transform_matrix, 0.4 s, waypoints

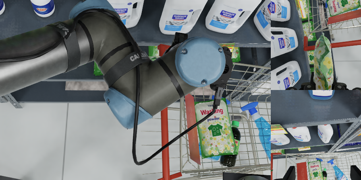R 376 -458 117, 45 0 -89, 0 -100 0, 88. L 302 -133 -81, 32 -3 -95, -94 8 -32, 22. Camera -3 1 717, 28 -6 -96, 6 -99 8
right matrix: 0.895 -0.005 0.446 0.376 -0.006 -1.000 0.000 -0.458 0.446 -0.003 -0.895 0.117; gripper: 0.088
left matrix: -0.087 -0.945 0.316 0.302 -0.996 0.081 -0.031 -0.133 0.003 -0.318 -0.948 -0.081; gripper: 0.022

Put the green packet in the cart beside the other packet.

left matrix: -0.060 -0.951 0.302 0.320 -0.998 0.058 -0.014 -0.301 -0.004 -0.303 -0.953 -0.107; gripper: 0.000
